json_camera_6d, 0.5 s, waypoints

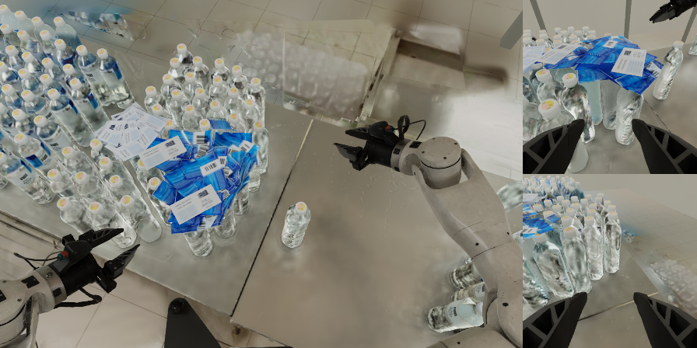R 211 -84 940, -67 -28 69, 66 -66 36, 50. L -294 146 793, 57 -34 75, 74 61 -29, 50. Camera 1061, 2 -46 -89
{"right": {"position": [0.211, -0.084, 0.940], "rotation": [-0.355, -0.693, -0.627, 0.656, -0.663, 0.361], "gripper": 0.050}, "left": {"position": [-0.294, 0.146, 0.793], "rotation": [0.359, -0.722, -0.592, 0.742, 0.605, -0.289], "gripper": 0.050}}

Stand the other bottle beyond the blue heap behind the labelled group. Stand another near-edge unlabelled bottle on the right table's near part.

{"right": {"position": [0.042, -0.131, 0.962], "rotation": [-0.461, -0.532, -0.711, 0.282, -0.847, 0.451], "gripper": 0.051}, "left": {"position": [-0.408, 0.111, 0.820], "rotation": [0.139, -0.828, -0.544, 0.972, 0.220, -0.087], "gripper": 0.051}}
